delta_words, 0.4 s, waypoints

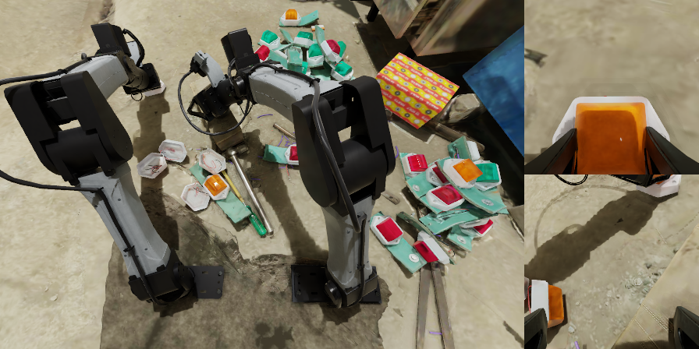R -164 447 386, -82 55 15, 37 31 88, 81. L -370 518 531, -17 77 62, 95 -4 31, 42. Camera 563, 1 93 37, 100 -1 0

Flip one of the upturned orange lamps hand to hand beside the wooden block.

R left 1 up 21 near 6 tipaway 2 ccw 1 tipleft 1 open 1 L left 8 up 3 away 6 tipaway 2 ccw 1 tipleft 2 close 42
